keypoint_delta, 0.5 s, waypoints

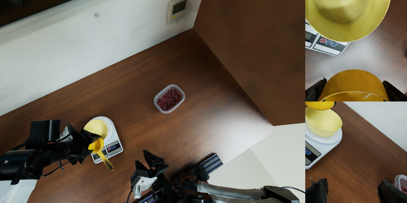R -43 542 -60, -60 39 70, 53 -46 71, 48. L -238 564 -4, 39 91 18, 45 -35 82, 62. Camera 737, 0 96 29, 100 0 0

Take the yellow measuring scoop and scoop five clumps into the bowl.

R495485494504496508500500500 L535500529496501479548475541
